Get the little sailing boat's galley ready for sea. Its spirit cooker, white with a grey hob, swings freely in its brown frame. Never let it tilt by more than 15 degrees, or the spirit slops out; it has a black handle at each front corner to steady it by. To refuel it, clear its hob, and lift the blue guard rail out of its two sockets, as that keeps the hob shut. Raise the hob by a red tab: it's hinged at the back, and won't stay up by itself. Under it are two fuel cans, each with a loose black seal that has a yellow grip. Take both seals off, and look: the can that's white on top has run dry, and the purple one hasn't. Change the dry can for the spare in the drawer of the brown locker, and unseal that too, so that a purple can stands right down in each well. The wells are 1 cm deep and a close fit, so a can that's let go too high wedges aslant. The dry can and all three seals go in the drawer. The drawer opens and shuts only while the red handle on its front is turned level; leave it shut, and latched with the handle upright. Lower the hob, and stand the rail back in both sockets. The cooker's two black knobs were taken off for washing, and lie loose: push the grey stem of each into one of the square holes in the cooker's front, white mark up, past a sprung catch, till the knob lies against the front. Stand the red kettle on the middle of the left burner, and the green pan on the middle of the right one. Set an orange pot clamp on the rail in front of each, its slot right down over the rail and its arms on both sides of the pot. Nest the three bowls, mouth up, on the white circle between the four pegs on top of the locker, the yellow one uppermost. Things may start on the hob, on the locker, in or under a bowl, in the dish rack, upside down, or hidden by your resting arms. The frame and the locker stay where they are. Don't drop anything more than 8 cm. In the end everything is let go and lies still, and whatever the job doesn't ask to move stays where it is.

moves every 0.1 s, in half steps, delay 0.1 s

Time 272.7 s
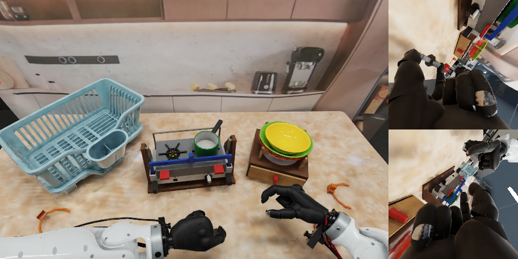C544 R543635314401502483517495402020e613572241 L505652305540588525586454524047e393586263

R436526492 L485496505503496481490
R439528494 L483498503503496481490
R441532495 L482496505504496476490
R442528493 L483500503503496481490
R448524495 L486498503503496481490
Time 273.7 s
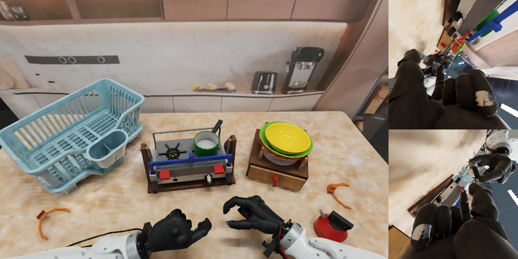C544 R518646311402502482518496402020e604585244 L498648307566568534563427524046e395592256

R478502497 L496498499502498489490
R481500497 L497500501501498491490
R481500497 L497500501501500491490
R483500496 L497498501503500492490
R482498495e494510491 L497498501502498494490
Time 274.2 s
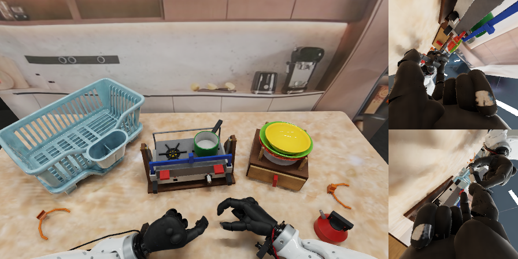C544 R514647310402502482518496402020e603586244 L496648308571561535557421523046e397594255

R485498497e494510491 L498500499502498494490
R492496502
R496498502 L502502497
R496498502 L504500498
R496498502 L504500498
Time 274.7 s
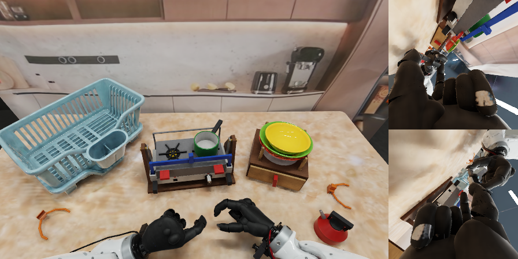C544 R512647310402501482518496402020e602588243 L496648308572559536555420523046e397595254

hold
hold
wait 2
R485498497
R474498495500502500500
R472496491500504500500
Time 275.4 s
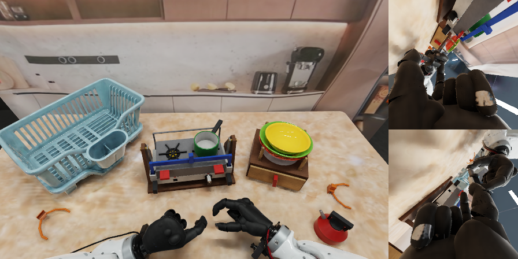C544 R510646310402502482517496402020e602588244 L496648308572559536554419523046e398595254

R479496491
R483496493
R483498496
R483500496
R484500495
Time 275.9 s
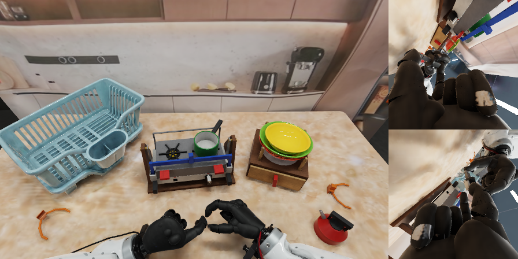C544 R505646309401502484516496401020e601590243 L496648308572559536554419523046e398595254

R489500495
R492500495
R491500496
R493500496499500502477
R496500495499500502477
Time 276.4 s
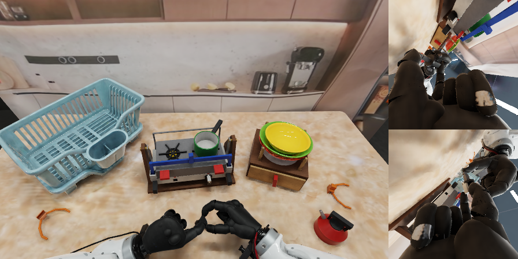C544 R503646309401502484516496401010e600590243 L496648308572559536554419524046e398595254

R499500497500500500495
R499502497500500500495
R499502497500500500495
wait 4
L500500500500500500517
L500500500500500500517
L500500500500500500512
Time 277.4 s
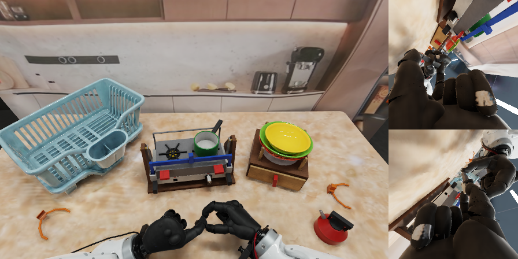C544 R503646308401502484516496401010e600590243 L496648308572559536554419523052e397595254

hold
hold
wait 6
R511504517501498498495 L484492487
R522510531504498498495 L472486474501500503500
R514508533517496489495 L455482492510504514495
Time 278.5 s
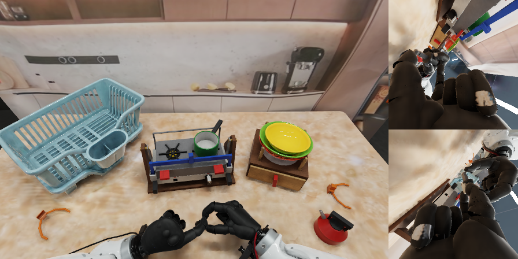C544 R505647311402502483517497402010e599591245 L494646306572559537555420523054e395592254

R498506521525492483495 L450478515519506522495
R489502517528490483495 L445470533524504525493
R489504517529490481495 L446470531523506527494
R490502515529490481495 L445472529523506527492
R490502512529490481495 L444472530524506525495
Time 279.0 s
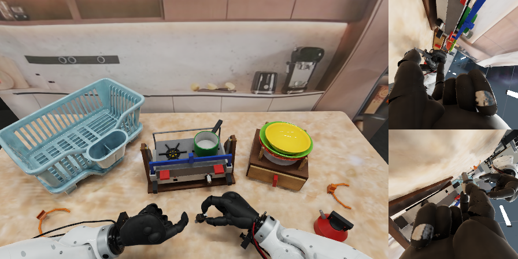C544 R503649314406525477528518406010e597591249 L480640311559566546573432504043e384581254

R488502514528490483495 L449478531521506526493
R488504514528488483495 L451482535523504527494
R488504514529488481495 L458490539524504525495
R488502514529490481495 L462500540524506525500
R487502513531490482495 L468514546523506527500
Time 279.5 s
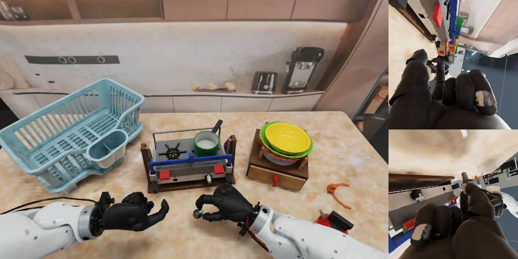C544 R500650317415547477542536417010e596590253 L469637319547568557587452486031e380572255

R487502513530488484495 L467524550523504527500
R488502511528488483495 L478532552523504527500
R490502512529490481495e495500508 L483538551523504527500
R488502511529490481495e495500508 L485540552524504525500
R484498513528490483495 L482542553524504525500
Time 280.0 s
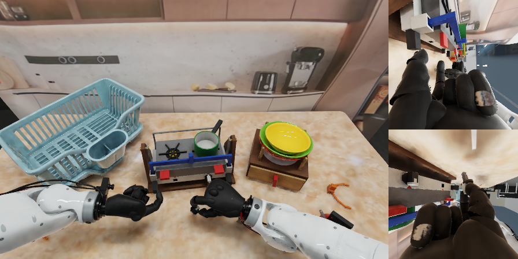C544 R497652320427567485558548434010e594589257 L464646331533564569594479473031e382573259

R484500513528488483495 L488524533512502515500
R485500512528488483495 L494506513
R486502510529488481495
R486502510529488481495
R483500508530488484495
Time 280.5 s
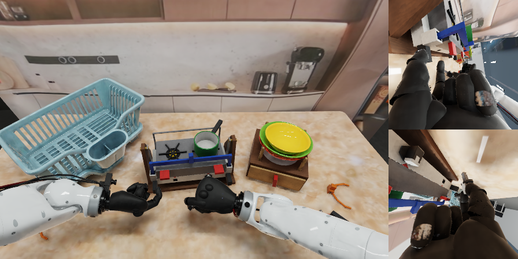C544 R494653323442581498573551454010e593588261 L462649335530562572595487472031e384574262

R485500509531488482495
R485502509529488481495
R483500511528488483495
R485500509528488483495
R485500509529488481495
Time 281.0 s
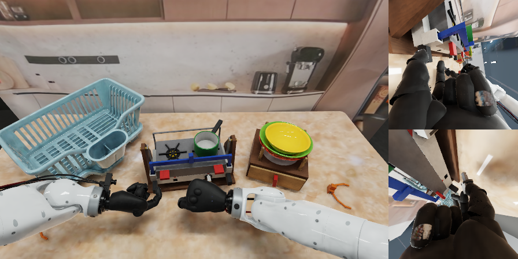C544 R491654326456588516585547476010e591586265 L462649335530562572595487472031e384574262

R485500509529488481495
R483500508528488483495
R484502506528488483495
R484502506529488481495
R485502509529488481495
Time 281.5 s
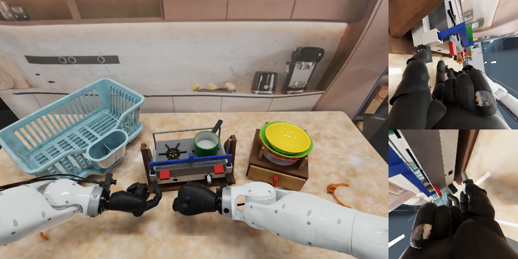C544 R488655329470588537594534497010e589585269 L462649335530562572595487472031e384574262

R483500508528488483495
R486502507525488483495e490502508
R485502505525488483495e491502506
R489500505517494489495
R489500502517492489495
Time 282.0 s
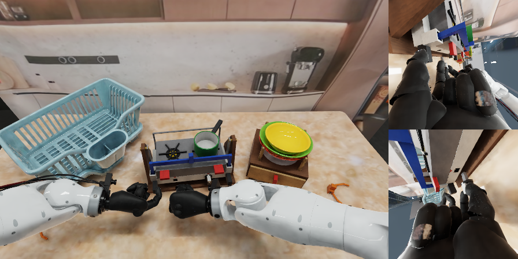C544 R485656331478581554598519512010e587584272 L462649335530562572595487472031e384574262

R488502507522490485495
R489502502517492489495
R494500498508496496495
hold
hold
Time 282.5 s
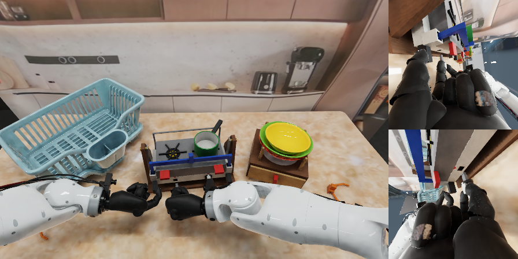C544 R483657332481576562598509518010e586584273 L462649335530562572595487472031e385575262

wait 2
R498500503 L504512505
R497500505 L506520509
R497500505 L504522508
R499500504498500499495 L501520506497498501500
R499500504 L501514503
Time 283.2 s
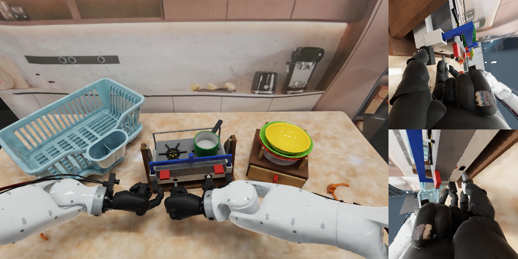C544 R483656333481576562598509518010e585584274 L463652337530562572595487472031e387577264

R498500506 L501512503
R498502506 L501514503
R497502508 L502514504
R497500508498500499495 L502514504
R498498506 L502510501500500500472
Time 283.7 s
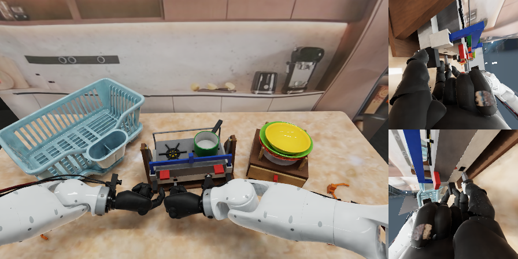C544 R482657333482577561598509519010e584584274 L464655339529563572595487473031e389578265

R501498506 L499504497500500500472
L499502497501502498488
L499502497501502498488
L499502497500500500488
hold
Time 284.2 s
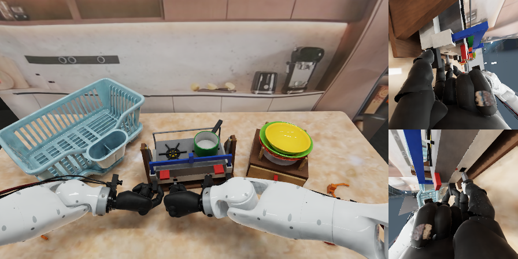C544 R482657334482577561598509518010e584583275 L464656339529563572595487473017e390579266

hold
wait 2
R499500504499502502495
R500500507
R500500512
R497502515
